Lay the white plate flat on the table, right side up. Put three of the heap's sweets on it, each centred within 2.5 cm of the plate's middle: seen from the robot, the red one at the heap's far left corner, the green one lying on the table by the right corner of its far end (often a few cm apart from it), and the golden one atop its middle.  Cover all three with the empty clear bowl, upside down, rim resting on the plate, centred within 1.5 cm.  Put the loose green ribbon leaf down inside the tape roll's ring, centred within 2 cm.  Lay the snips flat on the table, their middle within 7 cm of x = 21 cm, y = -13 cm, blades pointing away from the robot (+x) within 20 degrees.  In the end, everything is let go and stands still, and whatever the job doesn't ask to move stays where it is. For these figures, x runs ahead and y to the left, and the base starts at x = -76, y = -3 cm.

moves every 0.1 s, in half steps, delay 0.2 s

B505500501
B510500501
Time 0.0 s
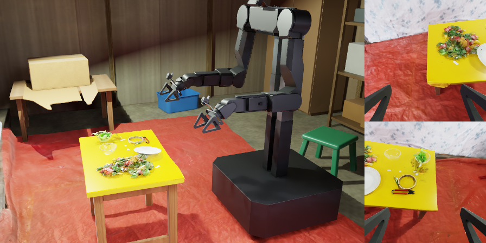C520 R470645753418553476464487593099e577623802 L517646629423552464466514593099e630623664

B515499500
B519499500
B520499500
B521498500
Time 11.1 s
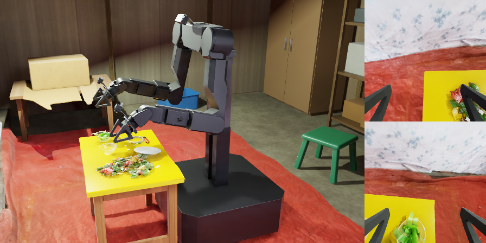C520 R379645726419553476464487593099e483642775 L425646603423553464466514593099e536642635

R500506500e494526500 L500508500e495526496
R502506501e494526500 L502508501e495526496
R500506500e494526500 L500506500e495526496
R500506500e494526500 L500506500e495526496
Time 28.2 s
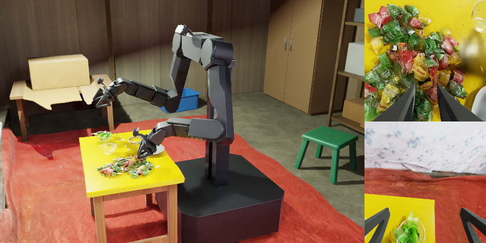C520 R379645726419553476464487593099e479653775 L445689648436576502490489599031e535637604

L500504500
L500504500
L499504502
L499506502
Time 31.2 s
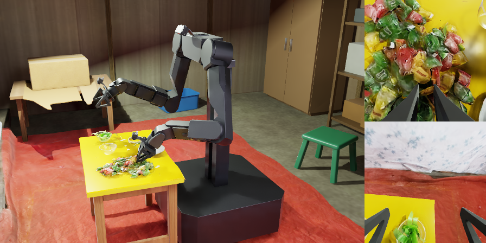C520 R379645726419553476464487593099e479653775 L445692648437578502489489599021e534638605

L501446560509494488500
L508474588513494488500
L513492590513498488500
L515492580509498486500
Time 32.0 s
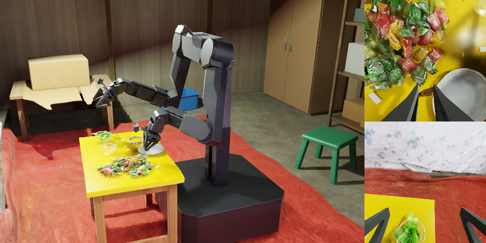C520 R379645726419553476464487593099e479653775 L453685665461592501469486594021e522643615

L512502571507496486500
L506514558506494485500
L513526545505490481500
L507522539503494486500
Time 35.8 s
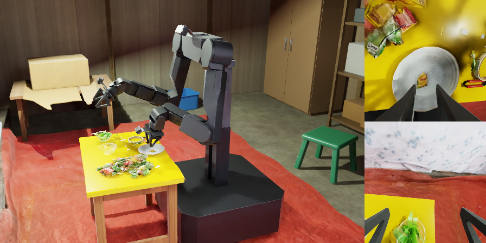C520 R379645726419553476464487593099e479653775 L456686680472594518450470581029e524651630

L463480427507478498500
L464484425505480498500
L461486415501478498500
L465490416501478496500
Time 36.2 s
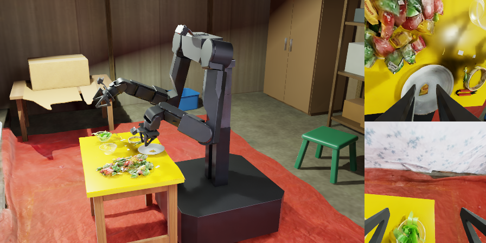C520 R379645726419553476464487593099e479653775 L450682670471593521441465573029e524650627

L465490421501478496500
L464488418501478496500
L464488420504480495500
L465488416503478497500
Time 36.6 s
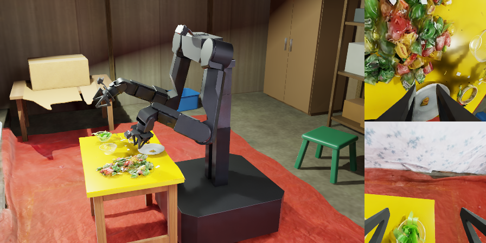C520 R379645726419553476464487593099e479653775 L443679657470593520431465563029e521647623

L465490416501478496500
L468490420504478495500e474472460
L465488416504478495500e471468457
L465484406498478495500
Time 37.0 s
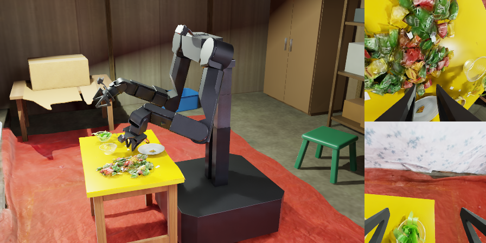C520 R379645726419553476464487593099e479653775 L436677645471593522422464551029e517644619

L468488415502478494500
L467492424504478495500
L466494419504476495500
L467492422504478495500
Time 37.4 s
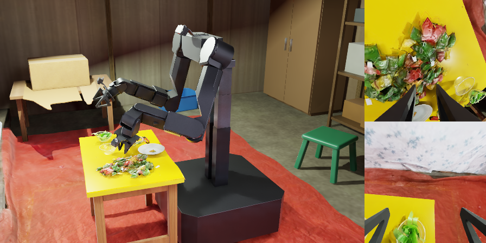C520 R379645726419553476464487593099e479653775 L429674631471593520414465538029e511639613

L469516446502484494500
L473536469501490496500e478498507
L481546487503492497500
L486532493
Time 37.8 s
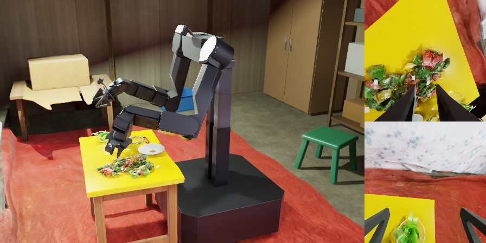C520 R379645726419553476464487593099e479653775 L423675618471594518410467527029e506636612

L489524496
L492522499
L492518504
L494516504
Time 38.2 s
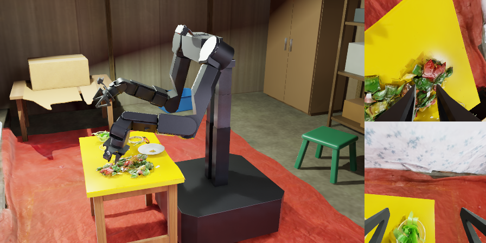C520 R379645726419553476464487593099e479653775 L421681616471594518409467524029e505637614

L495516502
L494516504
L496518505
L497514503
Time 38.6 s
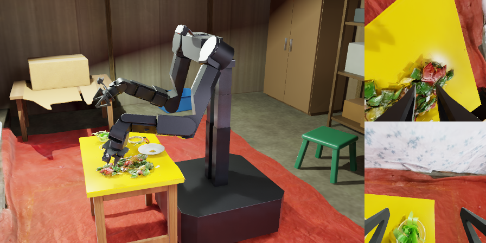C520 R379645726419553476464487593099e479653775 L419684617471594518409467524029e504637616

L499506502
hold
hold
hold
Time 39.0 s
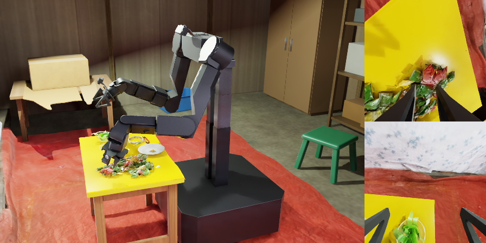C520 R379645726419553476464487593099e479653775 L419686617471594518409467524029e503638617

L496506500
L495512502
L496518505
L494518504503500499500
L497514503
L497516501
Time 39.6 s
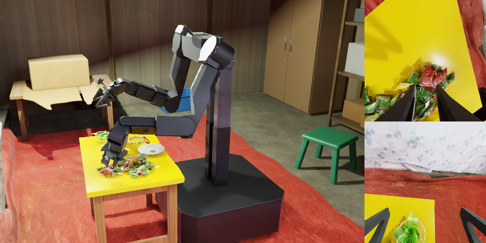C520 R379645726419553476464487593099e479653775 L418687618471594519409467524029e503638618

L493514502
L492516504
L493514502
L494508500
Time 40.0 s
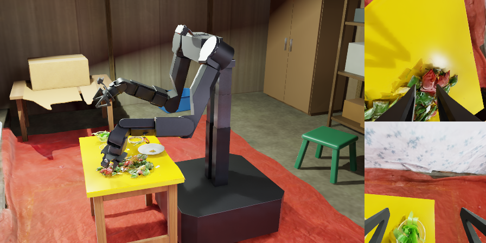C520 R379645726419553476464487593099e479653775 L417691619471594519409467524029e502639619

L496504499
L496500500
L496500500
L494500500
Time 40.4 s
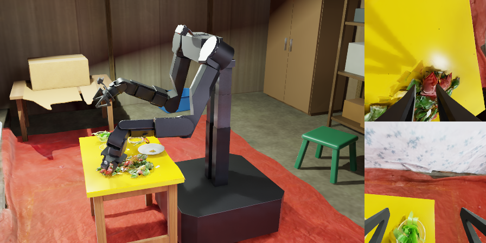C520 R379645726419553476464487593099e479653775 L417692619472594519409467524029e501639620

L496502499
L496506500
L495512502
L497514503
L497512503
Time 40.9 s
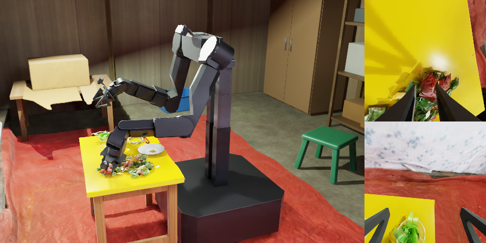C520 R379645726419553476464487593099e479653775 L416693619471594519409467524029e501639621

L496510500
L497508501
L497506501
L497506501
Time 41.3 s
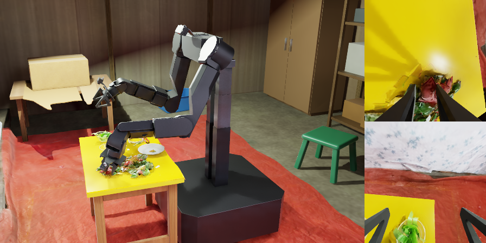C520 R379645726419553476464487593099e479653775 L416695619471594519409467524029e500639622

L499506502
L501506503
L501506503
L501506503
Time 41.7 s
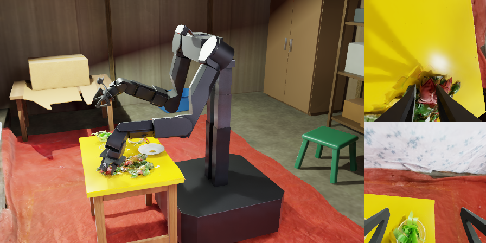C520 R379645726419553476464487593099e479653775 L415695619471594519409467524029e500639622

L501506503
L500500500
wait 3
L498500499500500500495
L498500499500500500495
L498500499499500502492
L498500499499500502492
L500500500500500500492
L500500500500500500492
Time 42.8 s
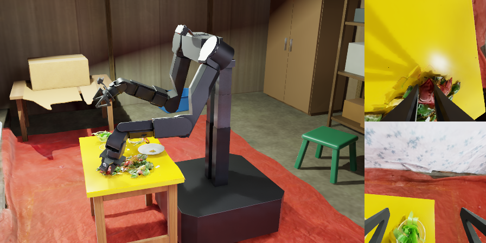C520 R379645726419553476464487593099e479653775 L415695619471594519409467524021e500639622

L498500499499500502495
L498500499499500502495
L507474494498502499506
L514450490
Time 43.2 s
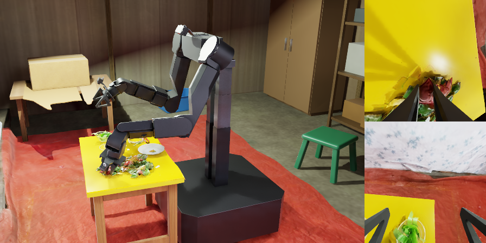C520 R379645726419553476464487593099e479653775 L416695619471594519408467523020e500639621

L506426489490520505500
L506420483483534506500
L512444507480540508500
L520464533484540509500
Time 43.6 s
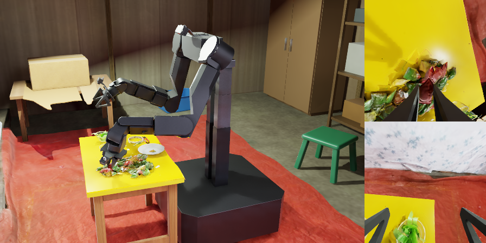C520 R379645726419553476464487593099e479653775 L418686621475594523410468531020e501637618

L534490558487540506500
L544506559486538503500
L535508539489526502500
L531502537490526505500
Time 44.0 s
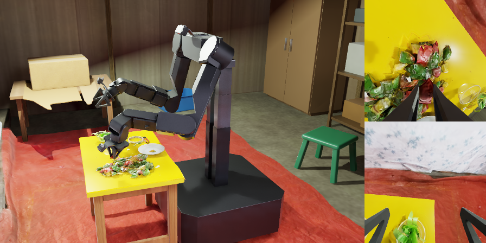C520 R379645726419553476464487593099e479653775 L421680629476595521423468556020e504635612

L534502545488532504500e517492477
L533506538490524503500e511488476
L534504540490526503500
L538502548490532503500
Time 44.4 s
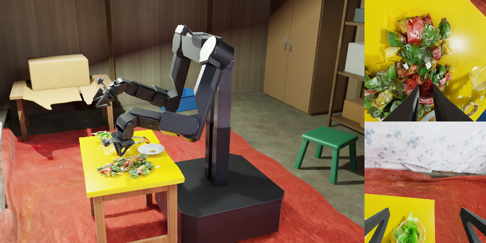C520 R379645726419553476464487593099e479653775 L427681638478596520436471571020e507635610

L531504542492528504500
L533508542493526502500
L538508546489532502500
L534506540490526503500e497488486
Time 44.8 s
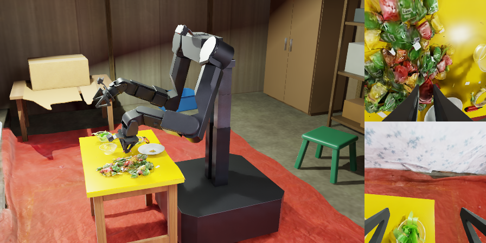C520 R379645726419553476464487593099e479653775 L432681647480596520450473582020e508634609

L537506544492526504500e494488487
L539504544489534502500
L523496534492526505500
L524496543492526504500
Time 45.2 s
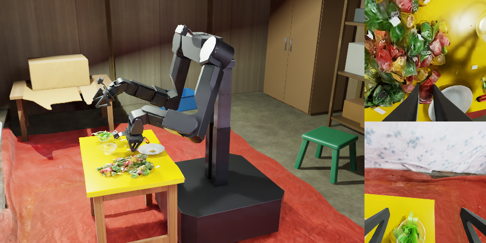C520 R379645726419553476464487593099e479653775 L439683657483597518467477592020e508633608

L532500551490532505500
L527502547494526504500
L528500545494526504500
L533500555492534505500e466488505
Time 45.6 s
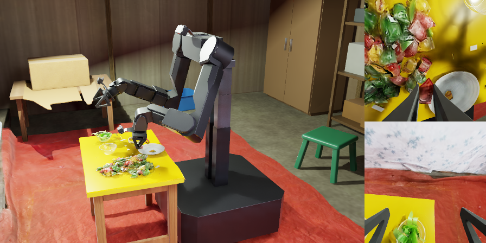C520 R379645726419553476464487593099e479653775 L444684665485598515485483597020e505632608

L529500554495528502500e466486505
L527496555495528502500
L529500560492532504500
L527500553495528502500
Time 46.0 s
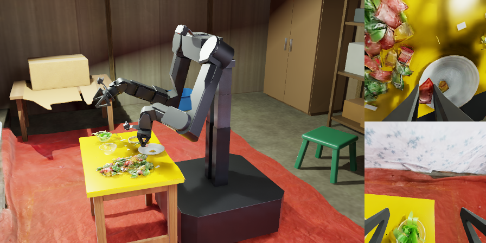C520 R379645726419553476464487593099e479653775 L449685673486598513502488599020e501630609

L527498553496528505500
L529500554492532505500
L528500551495528502500e456486520
L522508549496530505500e456486522
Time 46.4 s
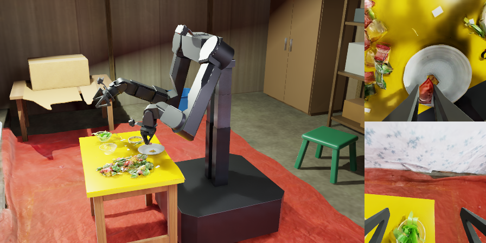C520 R379645726419553476464487593099e479653775 L455685682487599510521493598020e496630613

L519516535492534505500
L519518529493524502500
L508528514496514500500
L496536494495510502500
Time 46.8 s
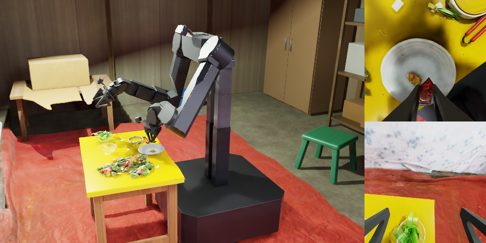C520 R379645726419553476464487593099e479653775 L460687692487599510541496591020e489628617

L499542487493506502500
L502536490494506500500
L503532493494506498500e495500502
L503524493
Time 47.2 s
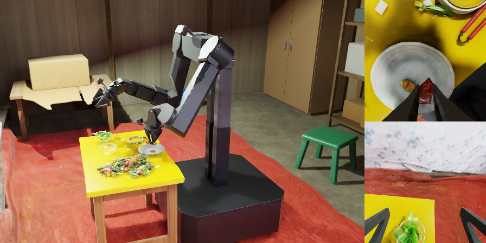C520 R379645726419553476464487593099e479653775 L459691693486599509548498588020e488628619

L504516495
L498510495
L498510495
L500510496
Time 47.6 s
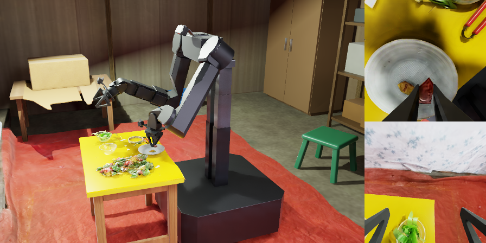C520 R379645726419553476464487593099e479653775 L460694693488599508550499587020e487629619

L500510496
L500516496
L501520498
L503522499
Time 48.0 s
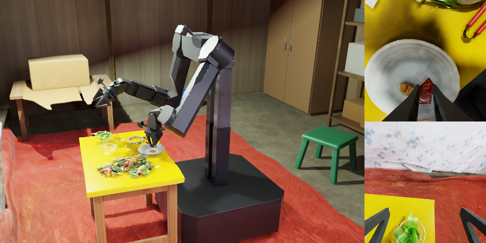C520 R379645726419553476464487593099e479653775 L460694692487599508550499587020e487629619

L504518500
L508514501
L508510501
L506508502
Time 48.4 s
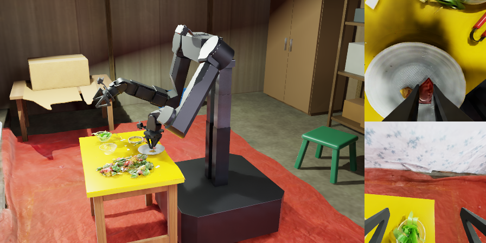C520 R379645726419553476464487593099e479653775 L459696692486599507550500587020e488629619

L506508502
L506508502
L506506502
L504504500
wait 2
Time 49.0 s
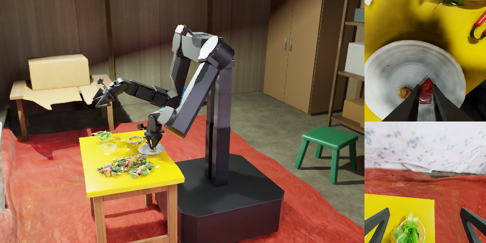C520 R379645726419553476464487593099e479653775 L459697692487599507550500587020e488629620

hold
L500502500500500500514
L500502500500500500509
L500502500500500500505
hold
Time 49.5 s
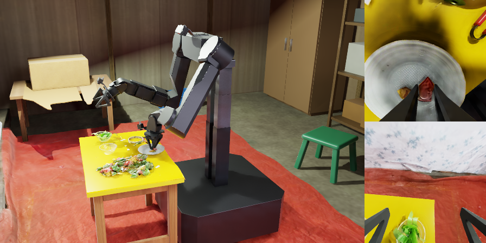C520 R379645726419553476464487593099e479653775 L459697692487599507550500587026e488629620

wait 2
L500480500502500505500
L500456500505500508500
L497438503516502521500
L492436499522502532500
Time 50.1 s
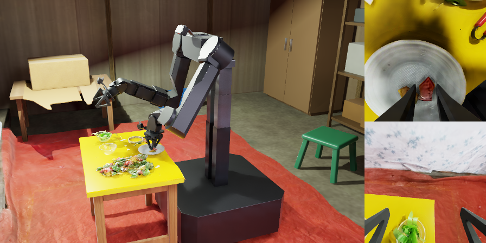C520 R379645726419553476464487593099e479653775 L460696692486599508549500587029e488629619

L477450475514486520500
L465462468506472507500
L445468465505466504500
L440474461504464501500
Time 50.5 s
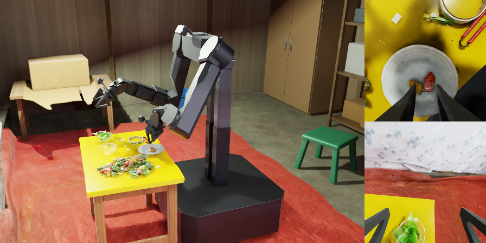C520 R379645726419553476464487593099e479653775 L457687690472595514544499590029e492628613

L457484471502478501500
L455490466500476500500e504504500
L445488454498466499500e502506501
L451490467499474502500
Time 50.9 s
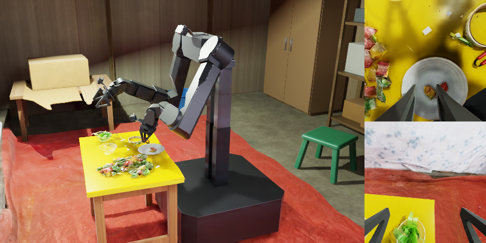C520 R379645726419553476464487593099e479653775 L449683684471595511525497597029e493628613

L453490472499478502500
L444486460500468500500
L452488467499476502500
L449486466499476502500
